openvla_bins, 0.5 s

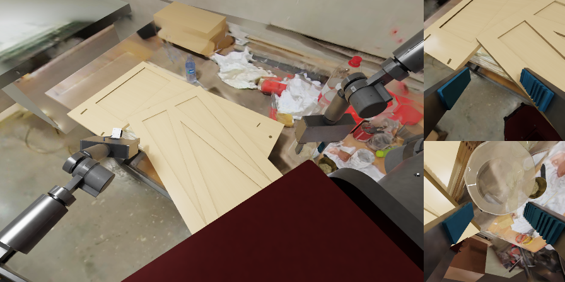R 350 31 725, 4 56 83, 100 -6 -1, 72. L -322 -4 761, -1 -18 98, 99 11 4, 74. Base. Head -31 57. Camera 844, 1 -54 -84

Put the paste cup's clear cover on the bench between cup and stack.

115 128 128 128 132 136 225 128 128 128 128 128 128 255 128 128 128 128 128
